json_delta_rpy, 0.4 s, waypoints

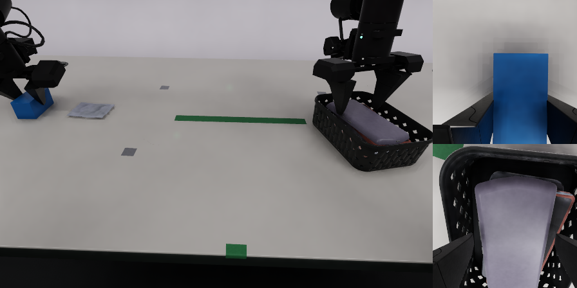R 353 -253 67, -14 -4 -99, 31 -95 0, 80. L 427 432 28, 29 1 -96, 4 -100 0, 40. Camera -100 10 302, 81 1 -59, 2 -100 1

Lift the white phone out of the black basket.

{"right": {"position": {"x": 0.3, "y": -0.1, "z": -6.6}, "rotation": {"roll": 0.0, "pitch": 0.3, "yaw": 0.4}, "grip": 0.97}, "left": {"position": {"x": 0.9, "y": 0.2, "z": -0.5}, "rotation": {"roll": 0.0, "pitch": -0.2, "yaw": -0.1}, "grip": 0.80}}
